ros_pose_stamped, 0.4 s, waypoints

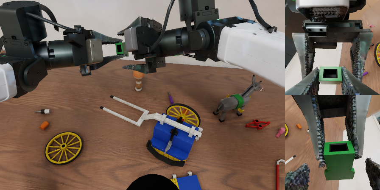R 378 73 310, 18 92 -35, 60 18 78, 74. L 352 89 328, 42 -90 -9, -58 -19 -79, 26. Camera -25 2 567, 70 4 -71, 9 -100 3
right_pose: {position: {x: 0.3778, y: 0.0726, z: 0.3104}, orientation: {x: -0.311, y: -0.761, z: -0.559, w: 0.110}}
right_gripper: {position: 0.0736}
left_pose: {position: {x: 0.3516, y: 0.0890, z: 0.3281}, orientation: {x: 0.383, y: -0.632, z: 0.670, w: 0.072}}
left_gripper: {position: 0.0259}

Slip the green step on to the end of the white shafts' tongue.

right_pose: {position: {x: 0.3811, y: 0.0717, z: 0.3094}, orientation: {x: -0.316, y: -0.761, z: -0.558, w: 0.099}}
right_gripper: {position: 0.0319}
left_pose: {position: {x: 0.3515, y: 0.0891, z: 0.3281}, orientation: {x: 0.383, y: -0.632, z: 0.670, w: 0.072}}
left_gripper: {position: 0.0092}
